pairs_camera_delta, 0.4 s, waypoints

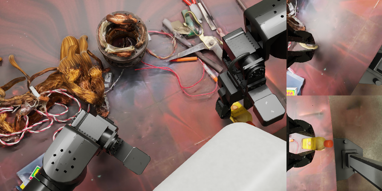R 224 38 1058, 13 47 87, -91 41 -8, 43. L -101 119 1137, 0 20 98, -56 81 -17, 14. Camera 1154, 0 -20 -98

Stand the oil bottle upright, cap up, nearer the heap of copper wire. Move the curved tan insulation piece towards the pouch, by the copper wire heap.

R: position x=-87 y=+51 z=-10 rotation rx=-24.5 ry=+9.8 rz=+19.9 grip=-18 | L: position x=+0 y=-2 z=+1 grip=+14
